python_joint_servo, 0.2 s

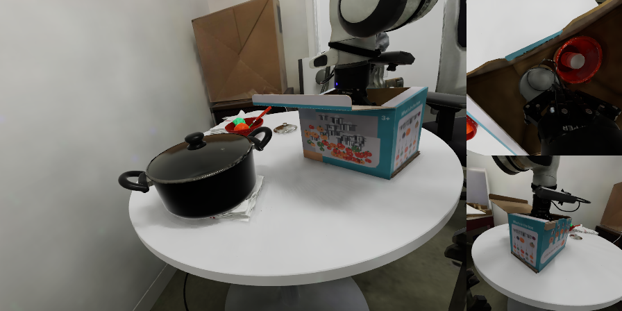R joints -14 22 5 -142 -4 164 -69, 464 -61 76, 0 1 -100, -90 44 0, 7. Camera 193 471 313, 77 -49 -40, -60 -77 -21
arm.servo_j([-0.241, 0.386, 0.086, -2.475, -0.065, 2.856, -1.212])
arm.gripper.move(0.007)

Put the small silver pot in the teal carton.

arm.servo_j([-0.207, 0.451, 0.057, -2.433, -0.086, 2.874, -1.175])
arm.gripper.move(0.000)
